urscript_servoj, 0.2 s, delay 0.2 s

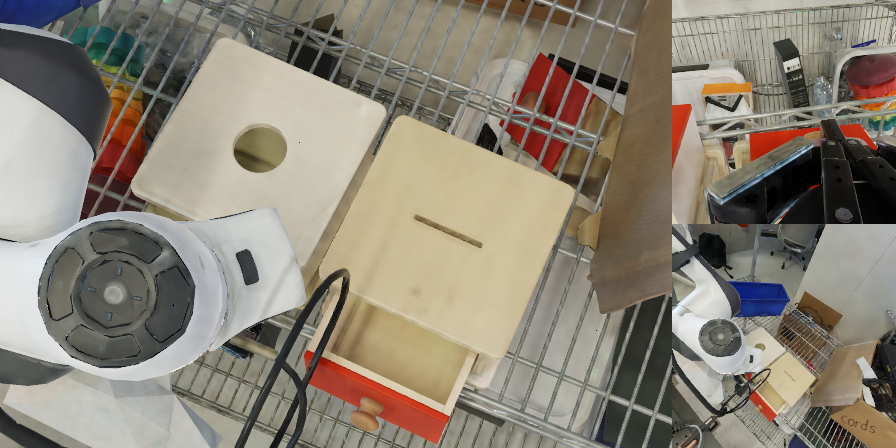R joints 55 42 -54 -136 94 142 -75, 500 -27 67, 23 16 -96, -3 99 16, 0. Camera 328 -244 888, 32 16 -93, 46 -89 0
servoj([0.9639, 0.7400, -0.9400, -2.3680, 1.6418, 2.4756, -1.3097])
rq_move(254)

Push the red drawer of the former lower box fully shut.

servoj([0.9019, 0.8208, -0.9226, -2.2454, 1.5617, 2.4124, -1.1977])
rq_move(255)
